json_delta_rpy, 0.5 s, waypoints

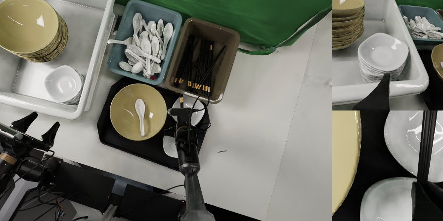R 315 -175 62, 14 1 -99, 34 -94 4, 10. L 202 266 238, 87 -14 -48, -9 -99 11, 80. Camera 301 -111 966, 7 2 -100, 30 -95 0

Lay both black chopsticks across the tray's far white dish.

{"right": {"position": {"x": 6.4, "y": -0.7, "z": 4.1}, "rotation": {"roll": 0.5, "pitch": -0.9, "yaw": 1.5}, "grip": 0.00}, "left": {"position": {"x": 2.2, "y": -5.0, "z": -1.1}, "rotation": {"roll": -1.7, "pitch": 1.7, "yaw": -0.3}, "grip": 0.79}}
